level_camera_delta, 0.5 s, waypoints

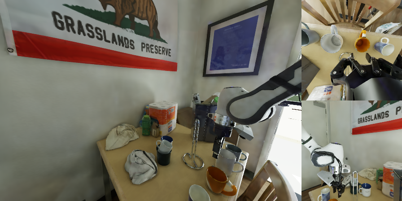R 351 371 429, -7 100 -3, -70 -7 -71, 53. Camera 544, 0 21 98, 100 -1 0

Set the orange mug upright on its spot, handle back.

R509491491498501497534
